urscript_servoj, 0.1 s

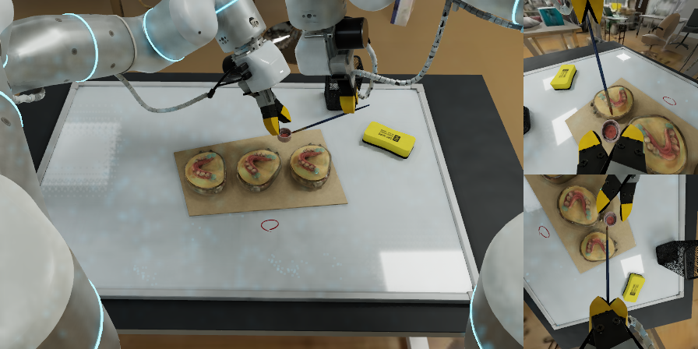R joints -102 45 5 89 -88 -7 62, 774 -168 175, -8 -22 -97, 95 -32 -1, 3. L joints 89 26 30 64 35 16 22, 823 -43 75, -42 -49 -76, -76 65 0, 30. Camera 62 29 838, 64 -2 -77, -3 -100 0
servoj([-1.7866, 0.7839, 0.0843, 1.5475, -1.5323, -0.1305, 1.0735]) # right
rq_move(249) # right
servoj([1.5507, 0.4615, 0.5232, 1.1198, 0.6079, 0.2810, 0.3775]) # left
rq_move(197) # left

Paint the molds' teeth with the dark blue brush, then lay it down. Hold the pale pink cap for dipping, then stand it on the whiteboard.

servoj([-1.7850, 0.7559, 0.0741, 1.5235, -1.5333, -0.1194, 1.1128]) # right
rq_move(255) # right
rq_move(255) # left
